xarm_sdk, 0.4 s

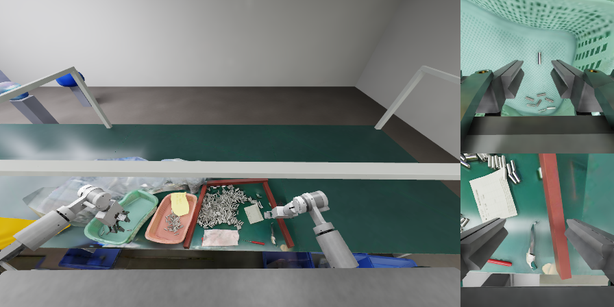R 482 -251 103, 29 0 -96, 1 -100 0, 74. L 454 595 71, 1 5 -100, -99 13 0, 39. Base. Camera 103 -1 966, 72 0 -70, 0 -100 -1
right.set_servo_cartesian([482.0, -250.7, 103.0, 180.0, -17.1, 0.3])
right.set_gripper_position(850)
left.set_servo_cartesian([453.5, 595.0, 70.9, -179.8, 2.6, -97.7])
left.set_gripper_position(448)
base.move(0.0, 0.0, 0.0)

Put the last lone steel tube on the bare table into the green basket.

right.set_servo_cartesian([481.9, -250.6, 103.0, 180.0, -17.2, 0.3])
left.set_servo_cartesian([449.9, 592.9, 90.3, -180.6, 6.6, -100.3])
left.set_gripper_position(464)
base.move(0.0, 0.1, 0.0)
